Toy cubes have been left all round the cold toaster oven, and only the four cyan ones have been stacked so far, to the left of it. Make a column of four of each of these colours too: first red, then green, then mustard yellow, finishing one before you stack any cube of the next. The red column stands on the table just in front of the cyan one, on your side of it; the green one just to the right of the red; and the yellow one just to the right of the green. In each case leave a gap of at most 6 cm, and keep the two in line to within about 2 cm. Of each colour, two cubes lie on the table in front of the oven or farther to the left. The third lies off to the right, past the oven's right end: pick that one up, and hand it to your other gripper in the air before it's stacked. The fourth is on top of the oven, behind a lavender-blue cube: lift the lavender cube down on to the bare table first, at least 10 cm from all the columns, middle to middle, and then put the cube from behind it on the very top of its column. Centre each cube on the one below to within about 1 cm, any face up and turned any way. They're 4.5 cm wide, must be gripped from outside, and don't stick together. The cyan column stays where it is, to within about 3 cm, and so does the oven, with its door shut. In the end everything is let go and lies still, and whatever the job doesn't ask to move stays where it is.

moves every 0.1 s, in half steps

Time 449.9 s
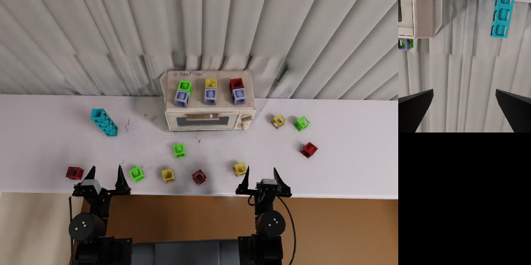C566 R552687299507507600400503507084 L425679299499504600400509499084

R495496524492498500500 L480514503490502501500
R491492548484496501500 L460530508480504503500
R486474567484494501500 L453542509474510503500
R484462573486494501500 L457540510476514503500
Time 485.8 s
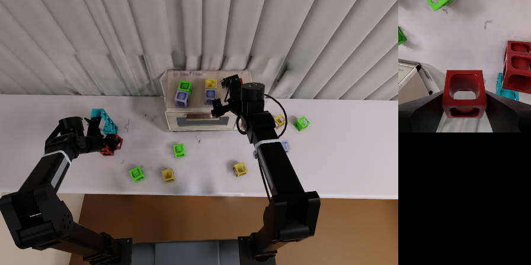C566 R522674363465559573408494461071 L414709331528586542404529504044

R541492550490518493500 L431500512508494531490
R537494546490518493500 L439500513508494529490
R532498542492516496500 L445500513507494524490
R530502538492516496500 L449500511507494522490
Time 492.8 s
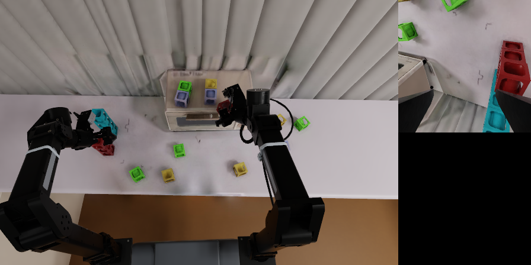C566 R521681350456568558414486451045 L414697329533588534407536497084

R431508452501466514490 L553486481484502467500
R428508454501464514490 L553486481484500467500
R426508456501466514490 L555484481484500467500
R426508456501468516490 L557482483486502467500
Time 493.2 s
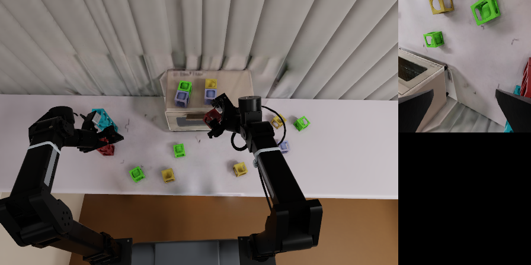C566 R509683342440564548427479435045 L423694325550583526415553494084

R426510460503470516490 L557484481484502467500
R426510462503470514490 L557484481484502467500
R424510464501472514490 L553484483486500469500
R424514466501474514490 L551484485486500471500
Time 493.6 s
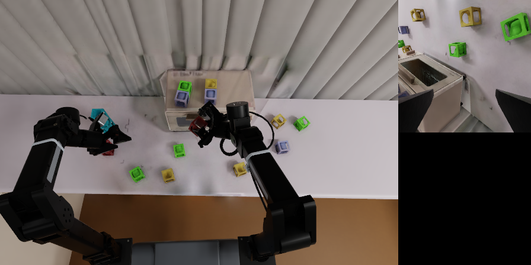C566 R497685336429559538439476424045 L432692323563575519425565490084

R426520466499476512490 L547488487487500473500
R428518466499478512490 L545490486485502473500
R428518466499480512490 L539492490487500475500
R428518468499480512490 L537492492487500475500
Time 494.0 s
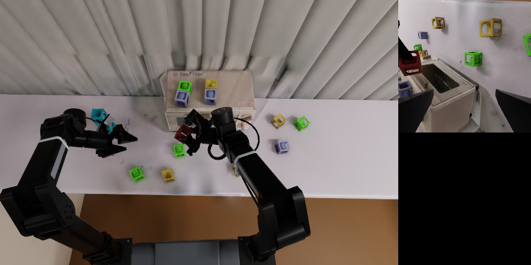C566 R482689330420553527453472416045 L440690321574566513436575486084

R434518470499480510490 L535494492489500477500
R440516471499482510490 L533496492489502477500
R447516473497482510490 L528496494489502479500
R451514475497482510490 L526496495489500479500
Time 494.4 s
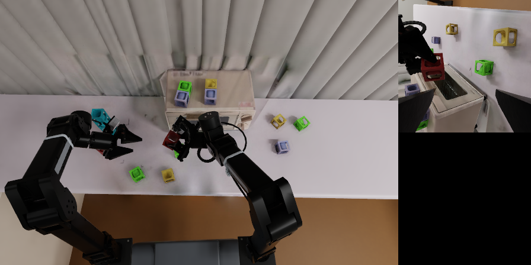C566 R472693325415549518464470412045 L445690320582557509445581481084

R459512480497484510490 L524496497491500481500
R463506482499484510490 L522496497493500482500
R467504484500484508490 L520498495491502483500
R471504484500484508490 L518498495493502484500
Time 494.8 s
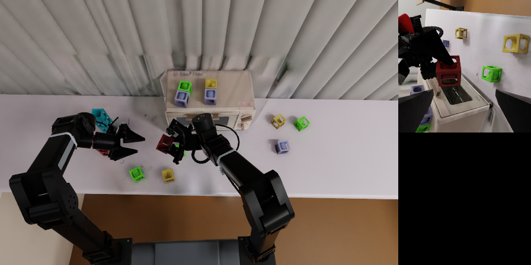C566 R466695322411545510473468409045 L448690319587550506453585478084

R481502487500488506490 L514498497495502488500
R485502489500488506490 L512496499497500488500
R483502489502488506490 L512498499495500490500
R485502489502490504490 L510498499495500490500
